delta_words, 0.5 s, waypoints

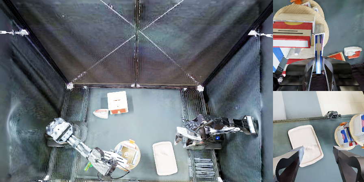R 271 938 118, -38 79 -48, -92 -30 24, 51. L -93 989 86, 11 91 39, -95 -2 32, 11. Camera 1256, 2 90 44, 100 -2 0

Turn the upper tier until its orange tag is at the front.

R right 0 tipaway 0 open 1 L left 1 up 2 near 2 tipaway 0 open 14
